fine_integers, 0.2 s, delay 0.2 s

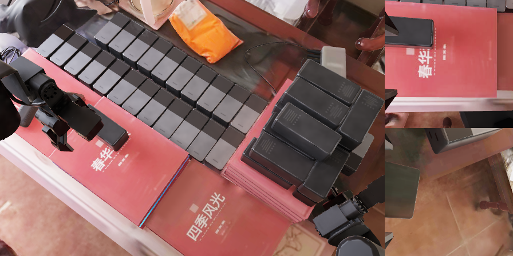R 479 -280 19, 36 -34 -87, -69 -72 0, 96. L 445 382 195, -6 -16 -99, -94 35 0, 69. Camera 207 55 994, 37 10 -92, 25 -97 0
47888,-28002,1865,26579,-10658,7151,9648,44505,38197,19531,17131,-24587,1450,6883

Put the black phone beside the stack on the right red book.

47863,-27820,1354,26653,-10556,7115,3476,44503,38196,19529,17124,-24598,1469,6858
